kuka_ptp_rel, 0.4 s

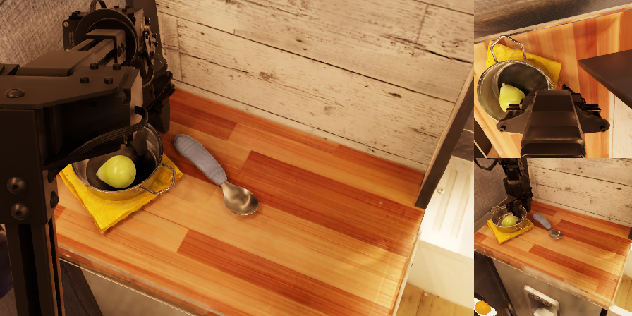R joints 24 33 5 0 53 -56, 345 150 25, 1 -1 -100, 98 -18 1, 25. Camera -6 -124 605, 51 24 -82, 42 -91 0

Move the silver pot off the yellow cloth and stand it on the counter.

PTP_REL {A1 0.08, A2 0.19, A3 -0.20, A4 -0.26, A5 -0.03, A6 0.02}
GRIP(0.0)
